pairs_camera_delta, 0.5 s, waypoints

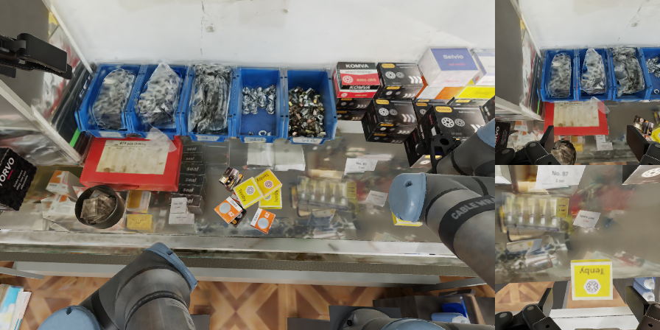R 423 99 701, 1 48 88, 100 5 -4, 88. L -318 -144 425, 5 -1 100, 100 5 -5, 88. Camera 734, -1 -48 -88

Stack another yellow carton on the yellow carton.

R: position x=-169 y=-74 z=+26 rotation rx=+2.9 ry=+16.9 rz=+21.4
